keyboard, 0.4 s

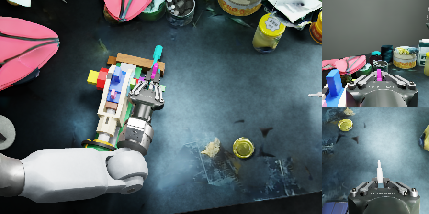R 469 1214 431, -50 87 -1, -2 0 100, 14. L -14 1115 467, 22 23 95, 97 6 -24, 10. Camera 1278, 0 95 31, 100 0 0

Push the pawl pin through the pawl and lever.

R> d1 x14 L> x10
